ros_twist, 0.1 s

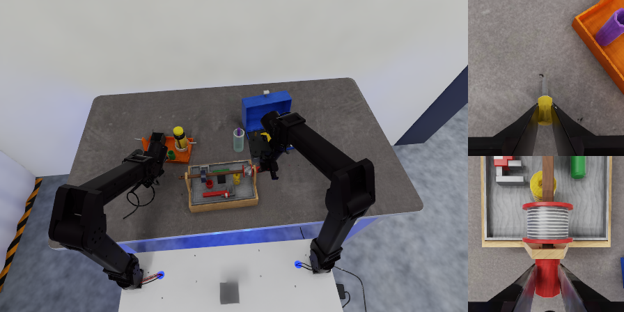R 308 -139 131, -1 32 -95, 100 4 0, 21. L 349 276 57, 39 32 -86, 72 -69 7, 12. Camera -127 -16 881, 55 -4 -83, -8 -100 -1

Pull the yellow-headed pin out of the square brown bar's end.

right_twist: {linear: {x: 0.000, y: 0.000, z: 0.000}, angular: {x: 0.00, y: 0.00, z: 0.00}}
right_gripper: {position: 0.000}
left_twist: {linear: {x: 0.024, y: 0.055, z: -0.050}, angular: {x: 0.44, y: -0.19, z: -0.30}}
left_gripper: {position: 0.000}
